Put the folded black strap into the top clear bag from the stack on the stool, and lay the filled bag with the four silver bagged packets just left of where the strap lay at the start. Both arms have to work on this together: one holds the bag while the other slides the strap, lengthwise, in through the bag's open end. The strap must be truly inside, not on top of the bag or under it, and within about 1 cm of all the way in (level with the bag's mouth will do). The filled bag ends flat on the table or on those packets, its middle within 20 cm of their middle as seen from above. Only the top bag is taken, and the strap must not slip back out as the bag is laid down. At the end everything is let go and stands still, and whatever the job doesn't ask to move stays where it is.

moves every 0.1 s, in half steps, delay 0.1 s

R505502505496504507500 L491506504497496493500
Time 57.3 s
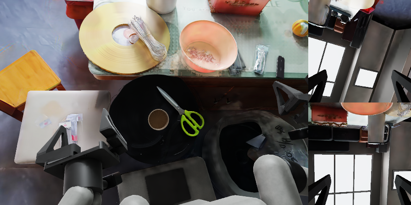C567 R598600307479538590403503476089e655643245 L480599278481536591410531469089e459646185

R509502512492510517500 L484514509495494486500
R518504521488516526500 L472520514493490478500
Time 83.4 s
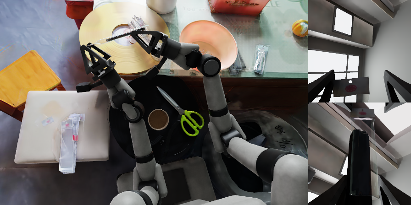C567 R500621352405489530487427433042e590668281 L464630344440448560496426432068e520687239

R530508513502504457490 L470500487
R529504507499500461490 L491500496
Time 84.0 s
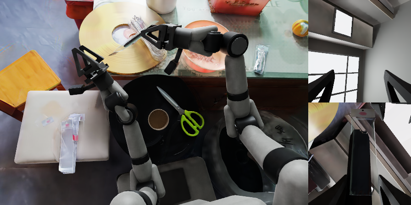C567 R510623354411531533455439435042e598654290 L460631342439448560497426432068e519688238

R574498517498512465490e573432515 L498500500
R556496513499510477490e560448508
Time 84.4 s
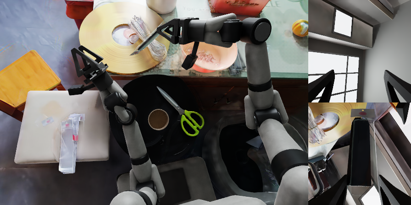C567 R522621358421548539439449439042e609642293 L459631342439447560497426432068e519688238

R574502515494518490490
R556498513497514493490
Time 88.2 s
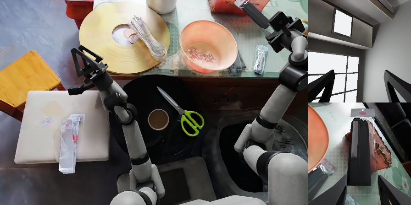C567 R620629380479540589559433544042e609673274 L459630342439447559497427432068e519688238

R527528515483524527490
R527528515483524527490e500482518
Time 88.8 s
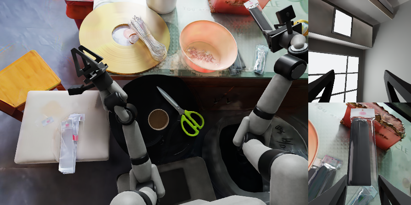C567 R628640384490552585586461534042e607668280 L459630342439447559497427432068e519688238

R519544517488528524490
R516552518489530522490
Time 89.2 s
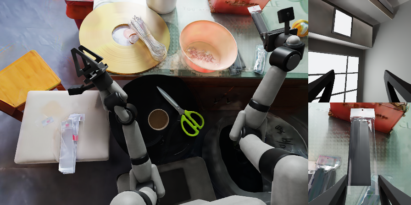C567 R632650388497559581596480519042e601664284 L459630342439447559497427432068e519688238

R510566517493532521490
R504568517496530518490
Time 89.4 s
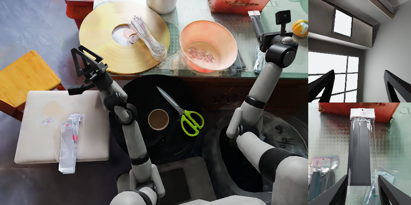C567 R634656389502562578599487507042e597662285 L459630342439447559497427432068e519688238

R495556513497522514490
R489548514500518510490
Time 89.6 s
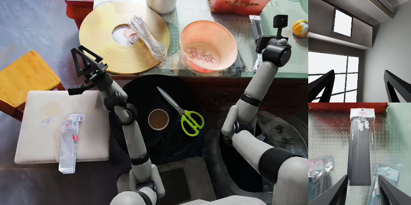C567 R635664390506564577600493497042e592661287 L459630342439447559497427432068e519688238

R495540513502518509490
R493544511500516508490
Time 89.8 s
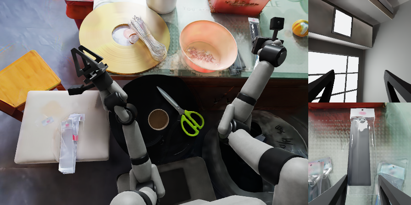C567 R635668392510564576599496491042e588660287 L459630342439447559497427432068e519688238

R492538508501510506490
R495528505
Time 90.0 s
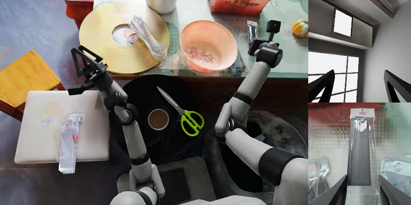C567 R634672393512564576599499486042e585659287 L459630342439447559497427432068e519688238

R499522504500504502490
R502518500
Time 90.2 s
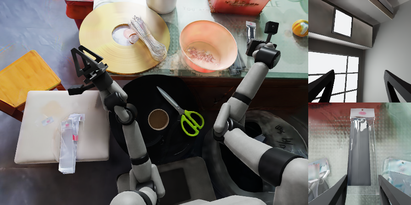C567 R634674393512564576599500485042e583658287 L459630342439447559497427432068e519688238

R500518500
R500512502
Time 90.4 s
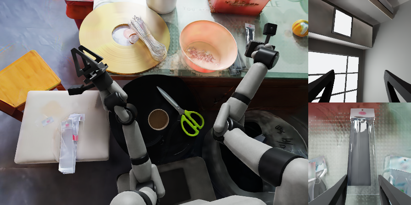C567 R634676393512565575599500484042e583658287 L459630342439447559497427432068e519688238

R502516499
R502518499
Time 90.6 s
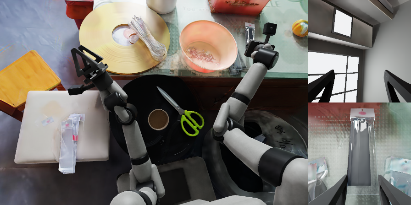C567 R634676394512564576599500484042e583658287 L459630342439447559497427432068e519688238

R500520498
R501522496
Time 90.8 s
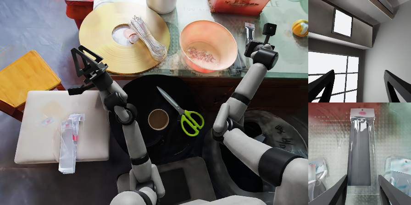C567 R634677394512564576599500484042e583658287 L459630342439447559497427432068e519688238

R501518496
R502512499
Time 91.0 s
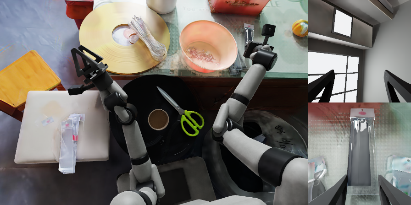C567 R634678394512564576599500484042e583659287 L459630342439447559497427432068e519688238

R502508499
R502506499
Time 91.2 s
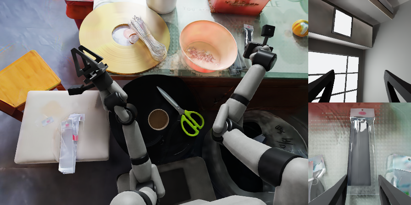C567 R634679394512564576599500484042e583659287 L459630342439447559497427432068e519688238

R502504499
R502504499
R502504499
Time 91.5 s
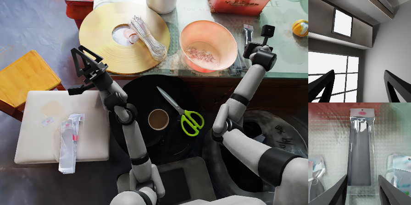C567 R634679394512564576599500484042e583659287 L459630342439447559497427432068e519688238

R502504499
hold
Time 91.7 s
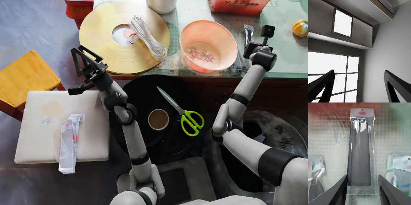C567 R634679393513564576599500484042e582659287 L459630342439447559497427432068e519688238

hold
hold
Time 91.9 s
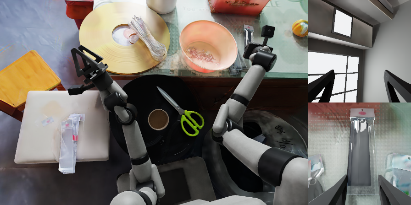C567 R634679393513564576599500483042e583659287 L459630342439447559497427432068e519688238

hold
R500500500500500500514
R500500500500500500510
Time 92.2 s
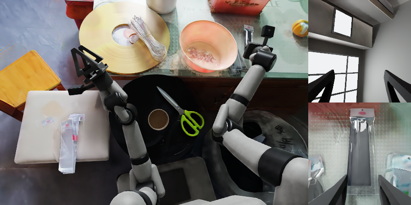C567 R634679393513564576599500483043e583659287 L459630342439447559497427432068e519688238

R500500500500500500508
hold
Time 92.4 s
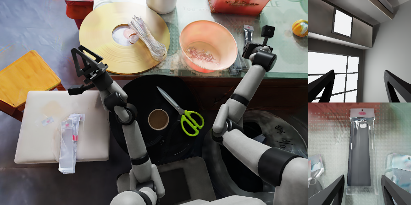C567 R634679393513564576599500483051e583659287 L459630342439447559497427432068e519688238

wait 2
R499478498
R497452493
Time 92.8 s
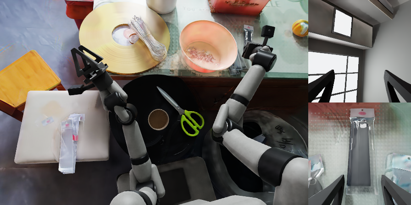C567 R634679393513564576599500483051e583659287 L459630342439447559497427432068e519688238

R496428474
R491410459
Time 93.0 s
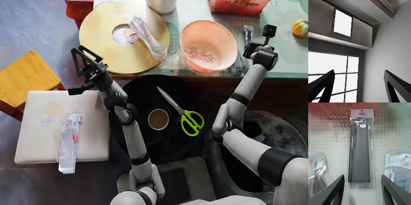C567 R633675392512565575599501483051e583659287 L459630342439447559497427432068e519688238

R496426456
R499454459
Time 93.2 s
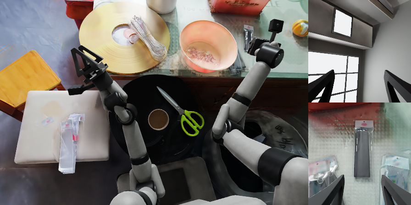C567 R632665388512563576599501484051e584660286 L459630342439447559497427432068e519688238

R502484474
R504492491e494500499
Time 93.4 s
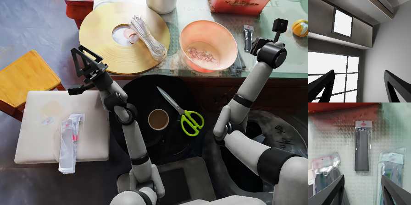C567 R632662384512564576599501484051e585662286 L459630342439447559497427432068e519688238

Re487496501
R496500501
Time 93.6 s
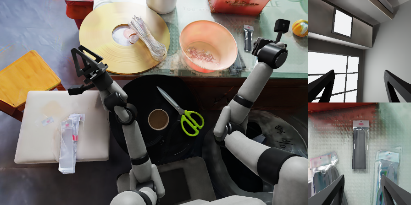C567 R633661383513564575599500483051e585662286 L459630342439447559497427432068e519688238

R496496501
R498496501
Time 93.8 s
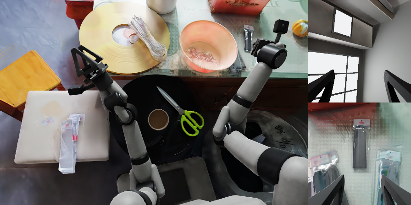C567 R632662383513564575599500483051e585662286 L459630342439447559497427432068e519688238

R500496500
hold
